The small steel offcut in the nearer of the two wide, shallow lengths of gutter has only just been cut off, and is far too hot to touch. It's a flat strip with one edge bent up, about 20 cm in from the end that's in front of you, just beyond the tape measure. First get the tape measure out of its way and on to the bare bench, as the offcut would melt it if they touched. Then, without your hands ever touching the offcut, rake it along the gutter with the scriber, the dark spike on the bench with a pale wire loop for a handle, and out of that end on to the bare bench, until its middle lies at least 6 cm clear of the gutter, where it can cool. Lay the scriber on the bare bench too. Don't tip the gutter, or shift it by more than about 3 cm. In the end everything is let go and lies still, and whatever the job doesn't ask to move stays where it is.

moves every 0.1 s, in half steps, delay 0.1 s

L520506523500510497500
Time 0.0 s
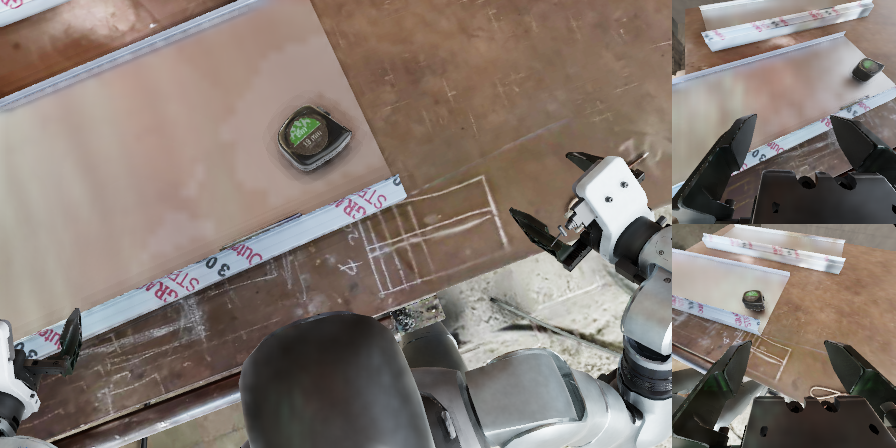C581 R549692290443556560574503568082e572690231 L416697257502561579600498499082e434694199

L539510546501518496500
L553514561500524494500
L539514540498518496500
L542514540498520496500
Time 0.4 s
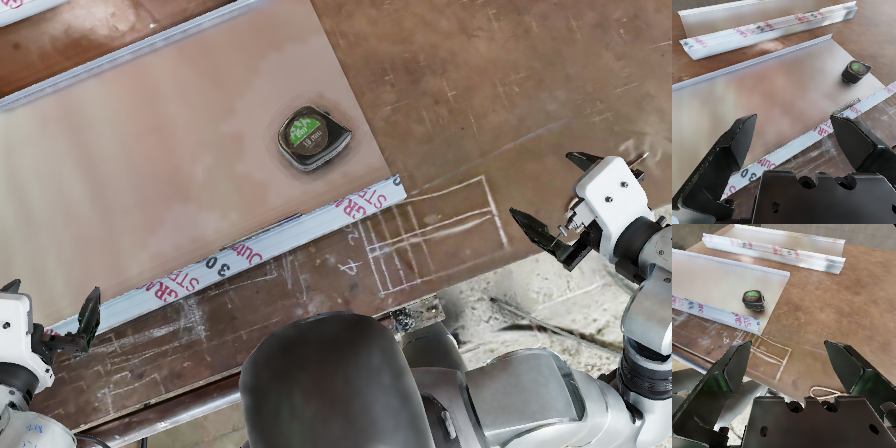C581 R549692290443556560574503568082e572690231 L422698265512560579599496488082e433695204

L545514549500522494500
L554514562501526496500e494500540
L539514543498518496500e494498524
L543514542498522496500
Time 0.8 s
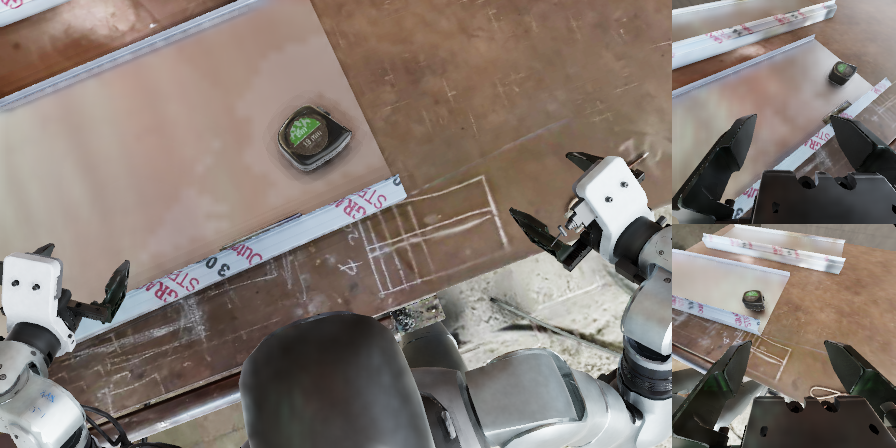C581 R549692290443556560574503568082e572690231 L430701274524560577597492476082e432696211

L546510550500522497500
L554512562501526496500
L540512542500520497500
L540514542500520497500
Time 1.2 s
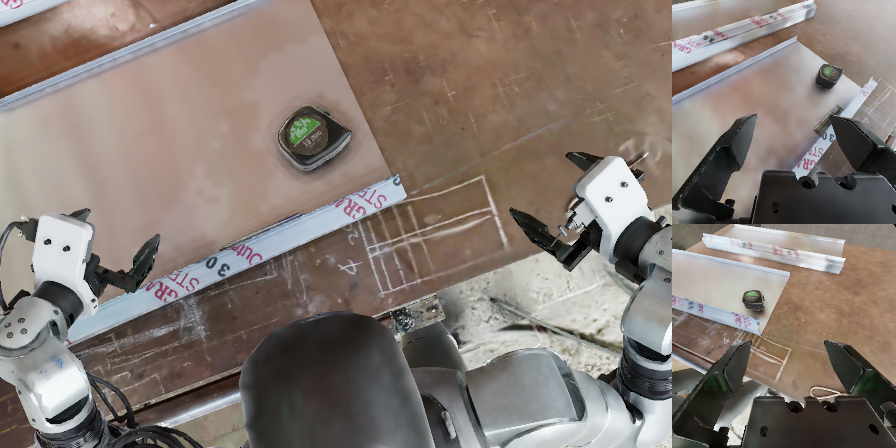C581 R549692290443556560574503568082e572690231 L438703282535559573592490463082e433696217

L545512551501522496500
L554510562503526494500
L538510542500518497500
L540512539500518500500
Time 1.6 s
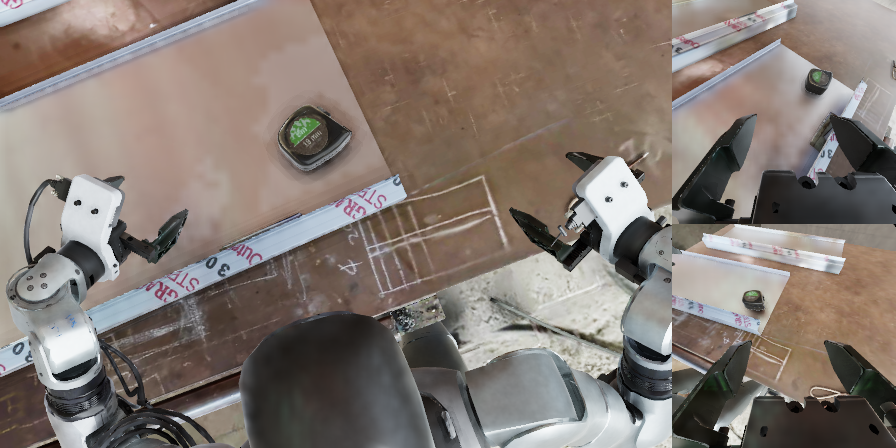C581 R549692290443556560574503568082e572690231 L446705291546557567587487452082e434696224

L549512547501522501500
L558514558503526500500
L537512539503516503500
L540516533502514507500
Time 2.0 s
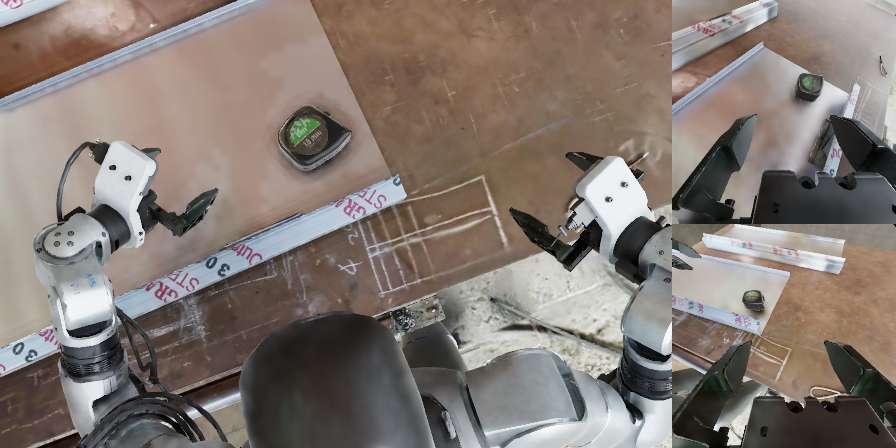C581 R549692290443556560574503568082e572690231 L453708298555557562580486442082e436695231

L550516537503516508500
L565518545503520508500
L566524540502518513500
L568526535502518515500
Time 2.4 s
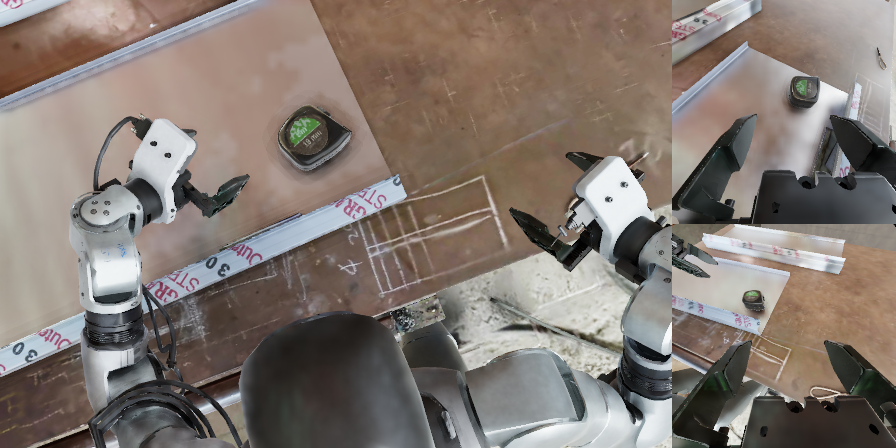C581 R549692290443556560574503568082e572690231 L463712303559559556575488434082e439695236

L564526531504516517500
L547516523504512514500
L538512521505510512500
L536508519503508511500
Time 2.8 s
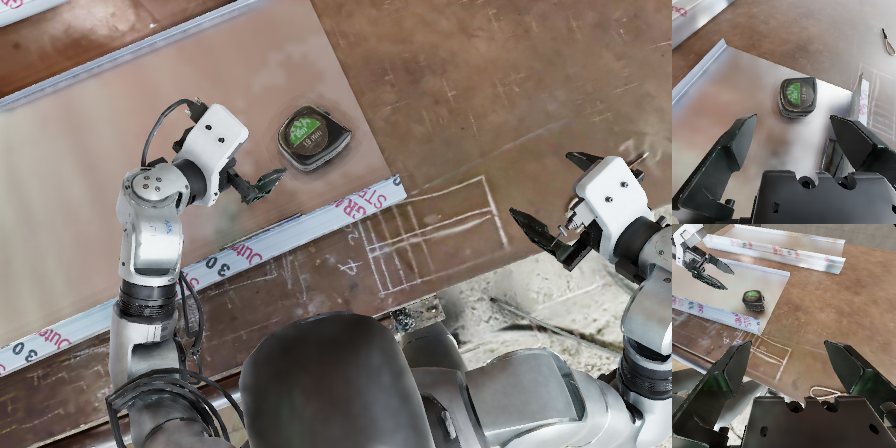C581 R549692290443556560574503568082e572690231 L473718307559564550569492428082e445696241

L536506519505508510500
L529502518505508510500
L523498516506506508500
L521496513505506507500
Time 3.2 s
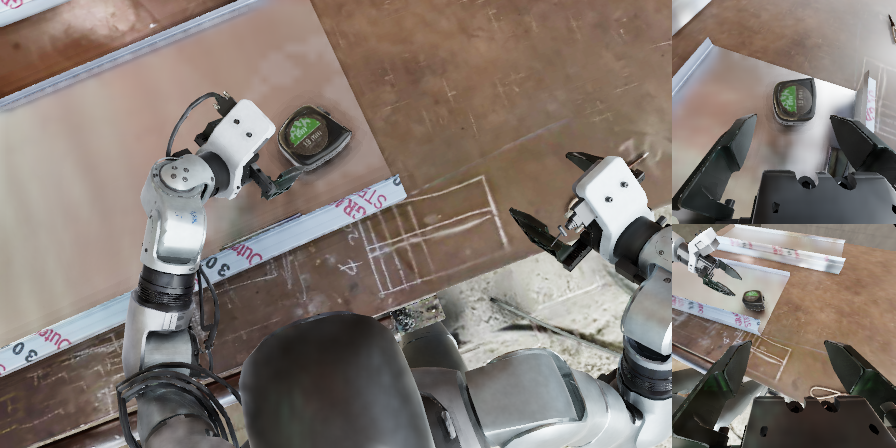C581 R549692290443556560574503568082e572690231 L478721309558567547567495426082e448696244

L518494513506504505500
L516492515506504505500
L516490515507504504500
L515490513506504505500
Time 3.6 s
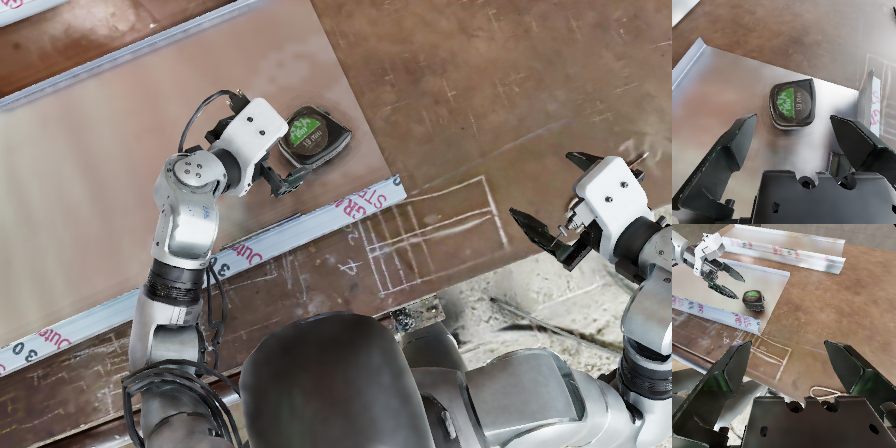C581 R549692290443556560574503568082e572690231 L481723310557568546565496424082e449695245

L516490512506504505500
L513488512506504503500
L509486511506504503500
L505484510507502501500
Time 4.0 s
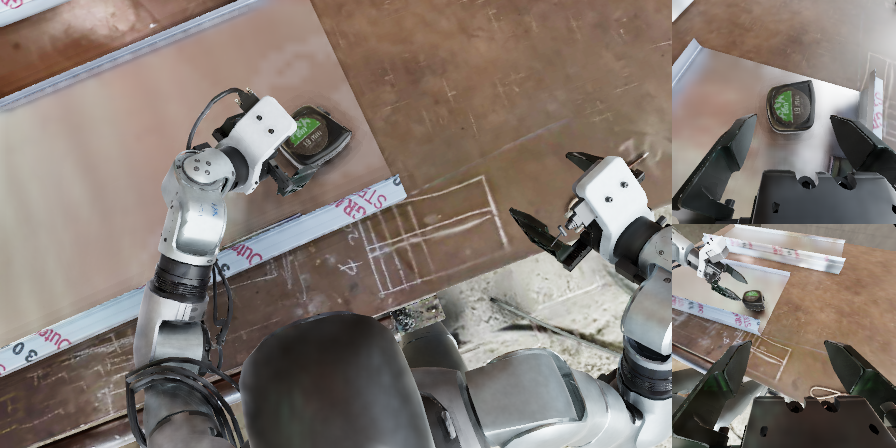C581 R549692290443556560574503568082e572690231 L482724310557569545565497424082e450695246

L506482508507502501500
L506482508507502501500
L505484510507502501500
L505484510
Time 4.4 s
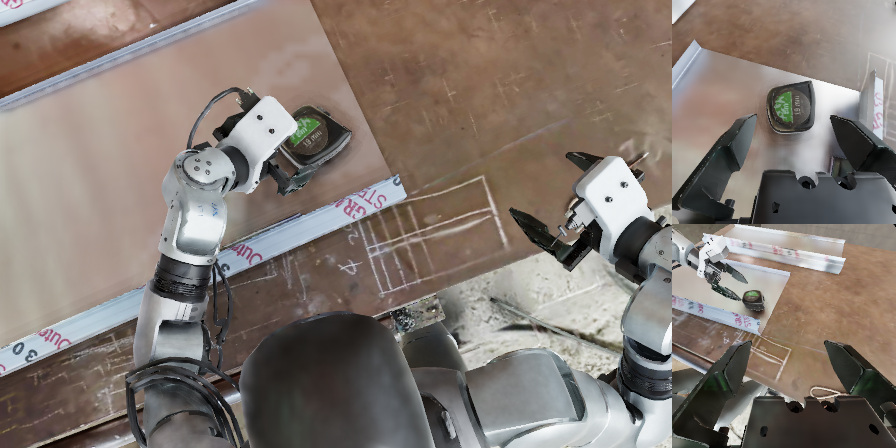C581 R549692290443556560574503568082e572690231 L483724310557569545564497423082e450695246

L505484510
L503486508
L503486508
L503486508
L503486508
L503486508
L505486507
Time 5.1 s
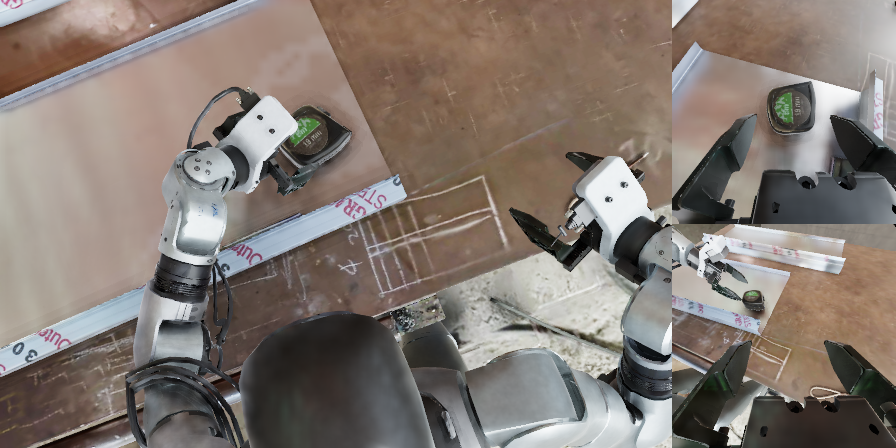C581 R549692290443556560574503568082e572690231 L483723311557568546564498423082e450695246

L504490504
L503492503
L503494503
L501496501
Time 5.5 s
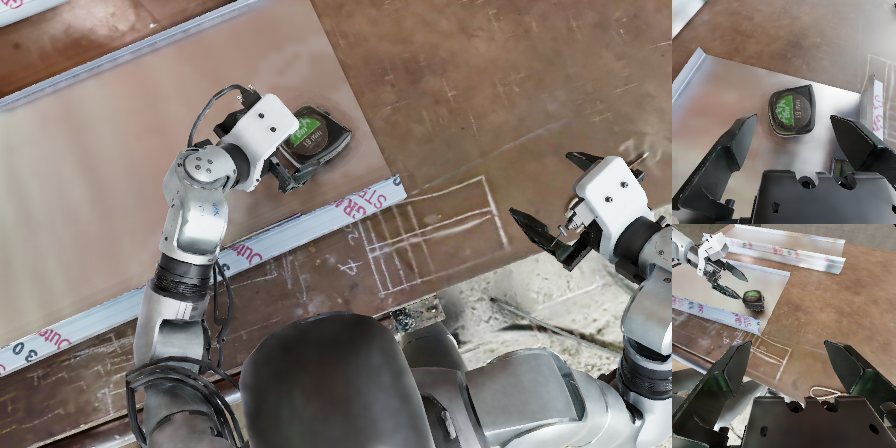C581 R549692290443556560574503568082e572690231 L483722311557568546564499423082e450695247

L500496503
L500496503
L500496503
L500496503
L500496503
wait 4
L509512505496500504500
L518524510493502507500
L519534512492502509500
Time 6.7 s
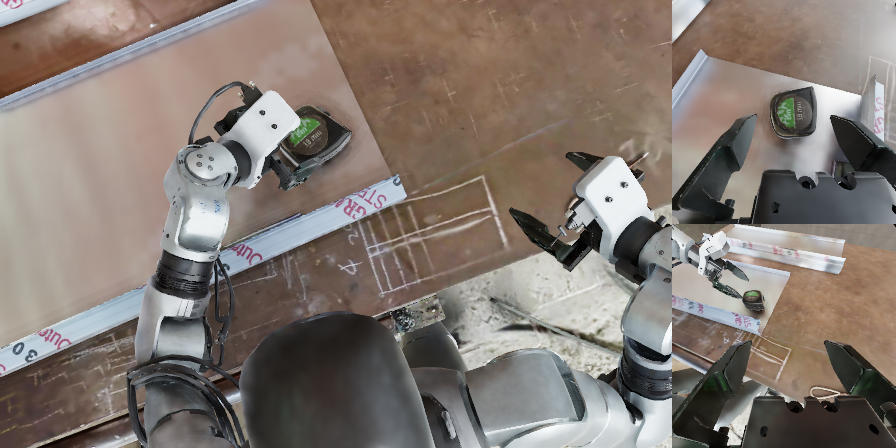C581 R549692290443556560574503568082e572690231 L484723312556569546564500423082e451694248

L515538511492500509500
L510536507493500507500
L506536505495500509500
L506534505496500507500
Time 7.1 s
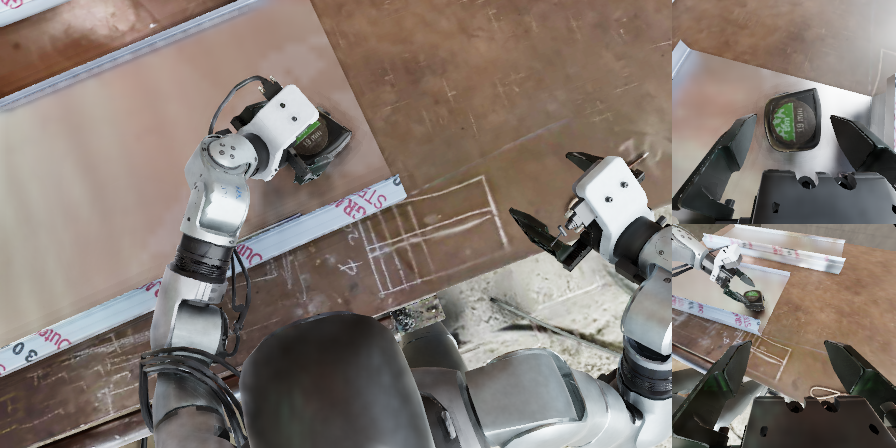C581 R549692290443556560574503568082e572690231 L487729314553573543563499423082e456693251

L506532505496500507500
L503522503
L500512500
L501504499499502501460
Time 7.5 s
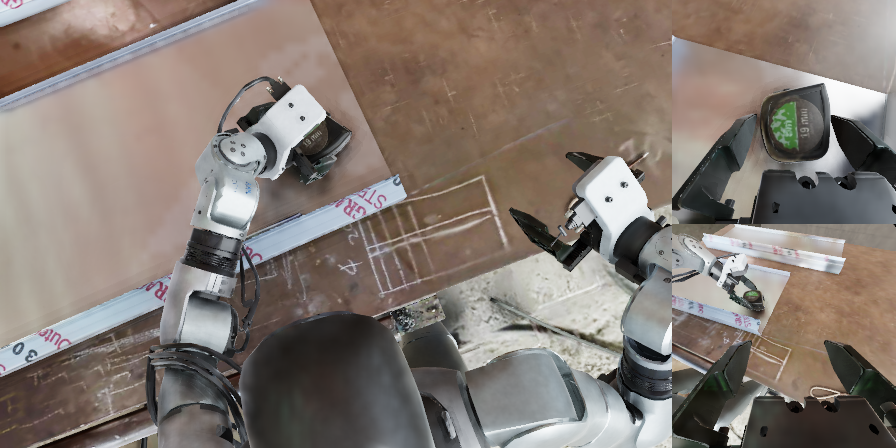C581 R549692290443556560574503568082e572690231 L488733315551575542564499423082e458692252

L500502497500502500460
L500502497500502500460
L501502499500502500460
L501502499500500500460
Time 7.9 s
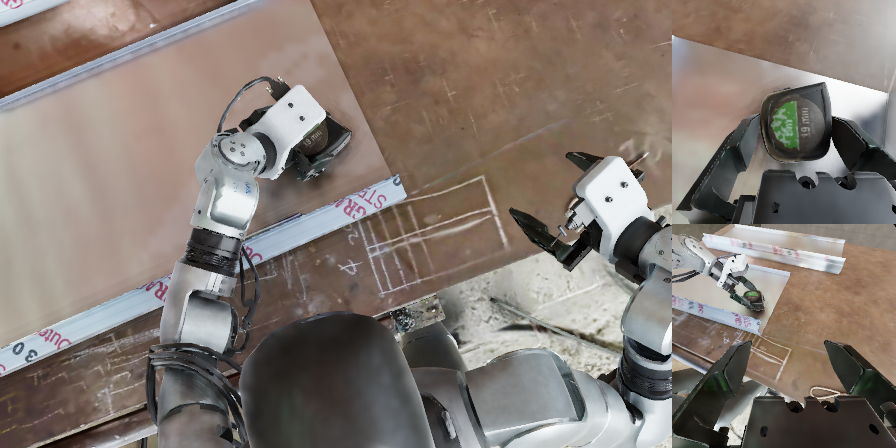C581 R549692290443556560574503568082e572690231 L488733315551575541563499423072e457692251

L503462497508500491490
L505420494516502479490
L512388487523504472490
L523376478525506469490
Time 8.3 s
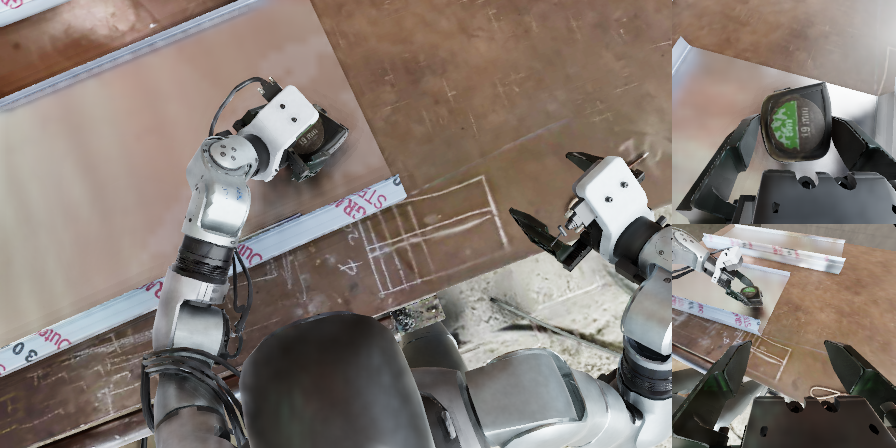C581 R549692290443556560574503568082e572690231 L487726314555570546564500423072e455694250

L520416481517506478490
L512456489508504488490
L506486497
L503494497
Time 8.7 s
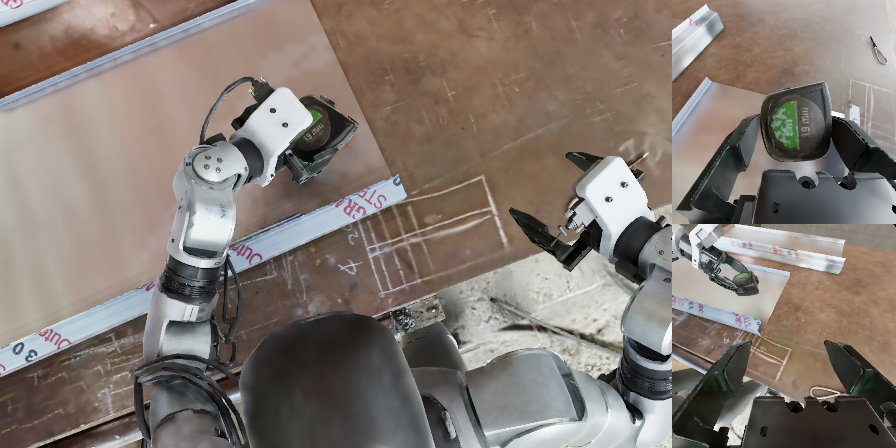C581 R549692290443556560574503568082e572690231 L489714312563560550563499422072e453695247

L504492498
L503492500
L503494500
L504494498
L503492500
L503492500
L503492500
L503492500
L503492500
L503494500
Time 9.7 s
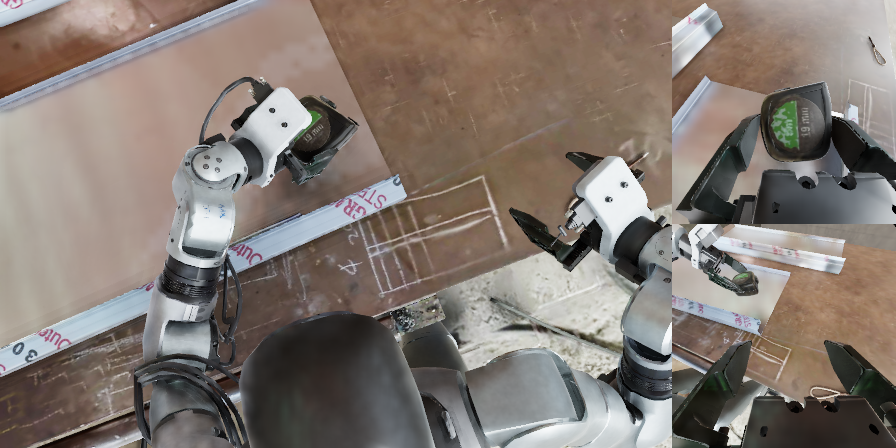C581 R549692290443556560574503568082e572690231 L489714312563560550563499422072e452695247

L503496500
hold
hold
hold
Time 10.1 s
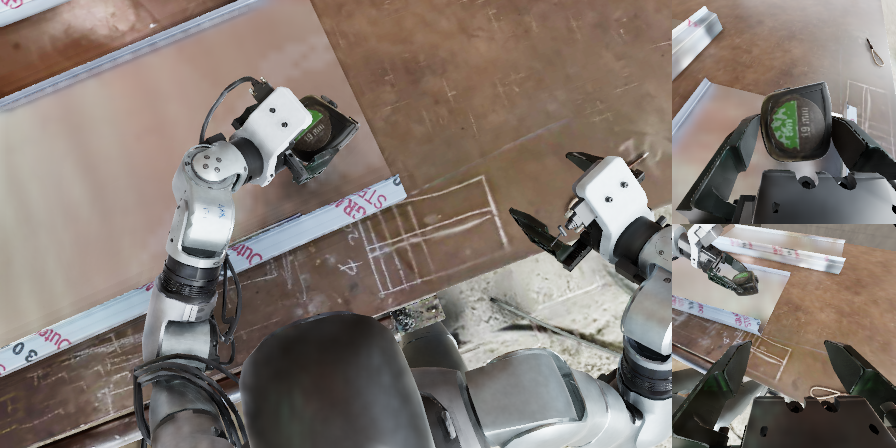C581 R549692290443556560573503568082e572690231 L490713312564559550562499422072e452695247

hold
L511494473501504499490
L524490446503508497490
L532488432504510496490
L536492427500512500490
L534496423499514504490
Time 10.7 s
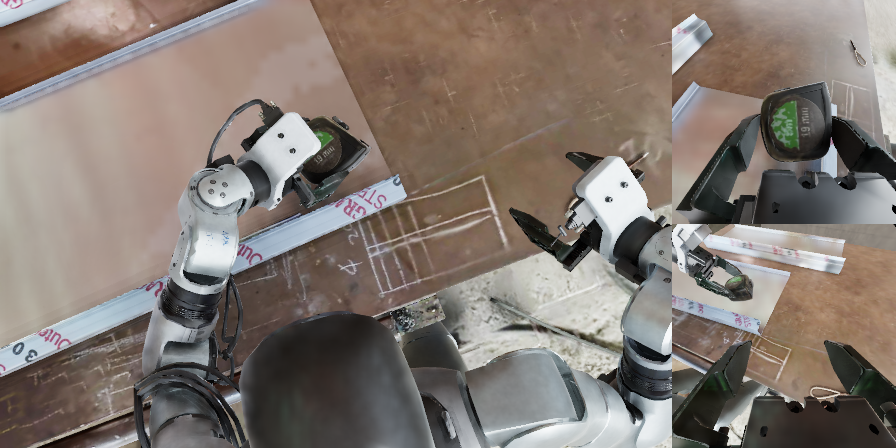C581 R549692290443556560573503568082e572690231 L494711304567557548558499419072e452699243

L533502425497512506490
L534504423496512507490
L534506423495512509490
L532508426493512510490
